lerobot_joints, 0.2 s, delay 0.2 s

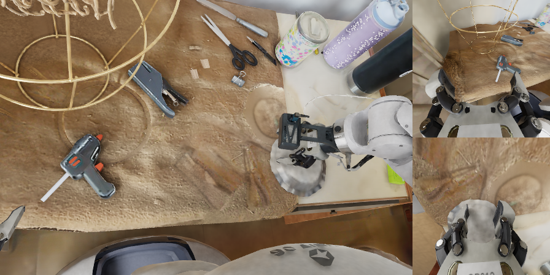R joints -61 -18 38 -110 -34 -39 52, 347 -236 26, 11 42 -90, 97 -24 0, 56. L joints 155 -83 -120 -130 68 -36 4, 251 339 154, 92 -28 -27, -29 -96 1, 126. Camera 148 188 719, 30 -32 -90, -10 -95 30
{"right_j1.pos": -60.5, "right_j2.pos": -18.5, "right_j3.pos": 37.8, "right_j4.pos": -109.7, "right_j5.pos": -33.6, "right_j6.pos": -38.6, "right_j7.pos": 52.1, "right_grip.pos": 45, "left_j1.pos": 154.6, "left_j2.pos": -83.0, "left_j3.pos": -120.5, "left_j4.pos": -129.8, "left_j5.pos": 68.1, "left_j6.pos": -35.5, "left_j7.pos": 4.4, "left_grip.pos": 100}

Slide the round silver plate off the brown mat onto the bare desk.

{"right_j1.pos": -61.2, "right_j2.pos": -16.6, "right_j3.pos": 37.9, "right_j4.pos": -110.3, "right_j5.pos": -33.8, "right_j6.pos": -39.2, "right_j7.pos": 50.9, "right_grip.pos": 44, "left_j1.pos": 154.6, "left_j2.pos": -83.0, "left_j3.pos": -120.5, "left_j4.pos": -129.8, "left_j5.pos": 68.1, "left_j6.pos": -35.5, "left_j7.pos": 4.4, "left_grip.pos": 100}
